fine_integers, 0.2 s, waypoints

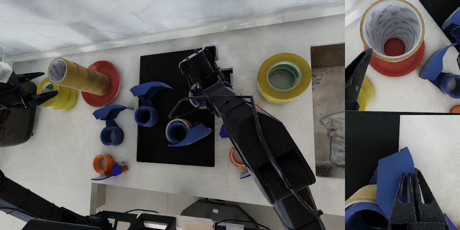R 488 -132 74, 56 -2 -83, -3 -100 0, 3. L 464 381 258, 48 -49 -73, -66 -75 7, 100. Camera 277 -211 719, 12 34 -93, -3 -94 -34
48831,-13152,7376,29950,-418,9153,271,46404,38129,25822,24991,-8973,9446,9968

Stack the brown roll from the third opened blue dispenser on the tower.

49138,-13204,6641,29908,-502,9469,0,43713,32450,27311,23792,-10636,9581,10099
